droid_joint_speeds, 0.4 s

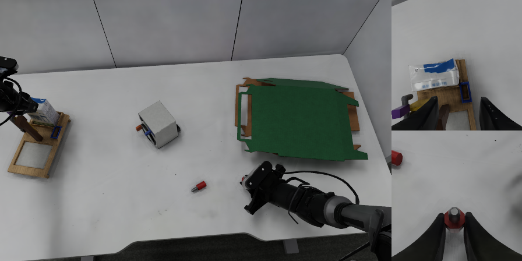R joints 18 91 -17 -38 -25 9, 254 -164 45, 52 47 -72, 73 -68 8, 16. L joints 21 108 -96 -16 66 44, 439 388 190, 35 -15 -93, -37 -93 2, 36. Camera 12 -15 845, 45 -2 -89, -5 -100 0

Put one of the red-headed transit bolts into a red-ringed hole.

[0.48, -0.26, -0.25, -0.13, 1.17, -0.25, 1.00, -0.57, 0.04, 0.06, 0.05, -0.06, -0.06, 0.28]
